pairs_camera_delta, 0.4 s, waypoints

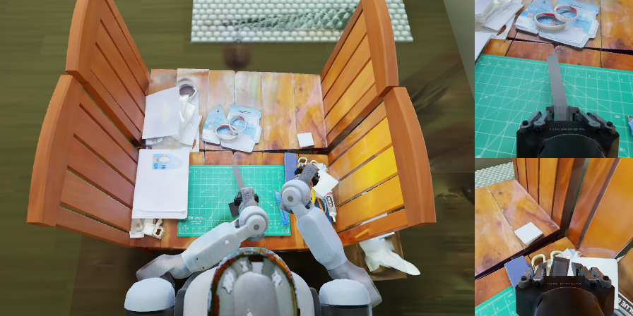R 294 44 1352, 37 -24 90, 84 51 -20, 43. L 24 138 1369, -9 -22 97, 99 -13 6, 26. Camera 1360, 0 -37 -93

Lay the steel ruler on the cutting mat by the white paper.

R: grip=-1 | L: position x=+11 y=-4 z=-1 rotation rx=+0.1 ry=+0.3 rz=-0.2 grip=-4
